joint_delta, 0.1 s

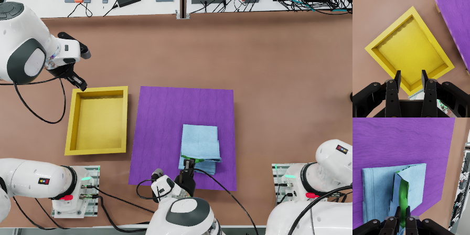R joints 138 23 -40 -110 -24 101 26, 56 -18 219, 66 -27 -70, 72 -2 69, 12. L joints -7 -37 -10 -144 -6 106 21, 334 405 340, 0 0 -100, -59 -81 0, 40. Camera -42 23 1043, 32 2 -95, -1 -100 -3

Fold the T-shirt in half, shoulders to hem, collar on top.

R486536512514520518502489 L500500500500500500500499
